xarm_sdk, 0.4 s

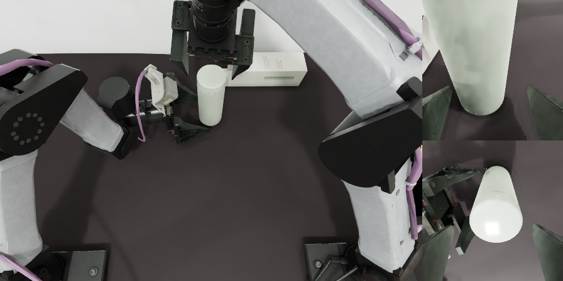R 359 -13 187, 34 -1 -94, -10 -99 -2, 87. L 343 5 42, 14 -99 -2, -99 -14 1, 87. Camera 54 0 549, 39 -3 -92, -3 -100 2
right.set_servo_cartesian([359.3, -13.1, 187.4, -178.6, -19.6, -6.3])
right.set_gripper_position(850)
left.set_servo_cartesian([343.4, 4.8, 42.3, 159.2, -89.0, -61.3])
left.set_gripper_position(850)

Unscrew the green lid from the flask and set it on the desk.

right.set_servo_cartesian([358.3, -15.7, 171.1, -180.3, -17.5, -5.8])
left.set_servo_cartesian([352.6, -8.4, 37.6, 133.3, -88.7, -33.3])
